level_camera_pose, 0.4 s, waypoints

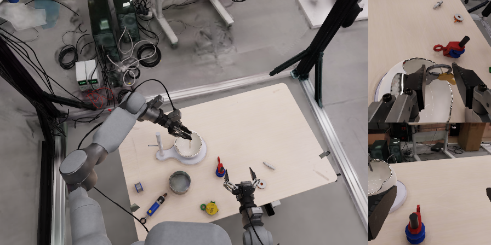R 250 1128 373, -8 27 96, 100 -2 9, 100. L 50 1152 533, 77 60 -21, 2 -36 -93, 31. Camera 1315, 2 89 46, 100 -2 0
R563782343492527596600498509100 L513788383577560479502464407031

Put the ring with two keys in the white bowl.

L512792384577561480503465407000
